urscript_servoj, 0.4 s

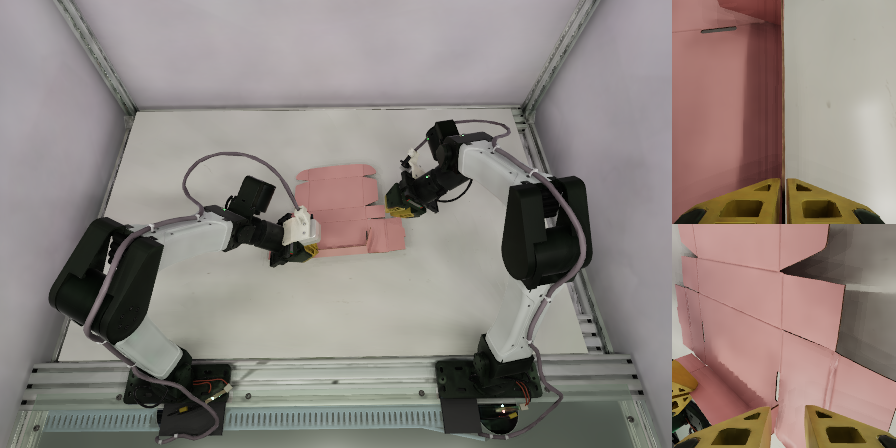R joints 10 110 79 -54 -40 12, 347 -135 93, -5 65 -76, -4 -76 -65, 13. L joints -27 96 48 -12 44 50, 260 41 68, -1 -78 -63, -100 0 2, 1. Camera -112 -5 852, 49 -1 -87, -2 -100 0
servoj([0.1778, 1.9162, 1.3875, -0.9477, -0.6932, 0.2167]) # right
rq_move(220) # right
servoj([-0.4714, 1.6800, 0.8359, -0.2127, 0.7745, 0.8757]) # left
rq_move(251) # left

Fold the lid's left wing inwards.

servoj([0.1392, 2.1285, 1.7190, -1.0801, -0.6661, 0.1556]) # right
rq_move(177) # right
rq_move(255) # left
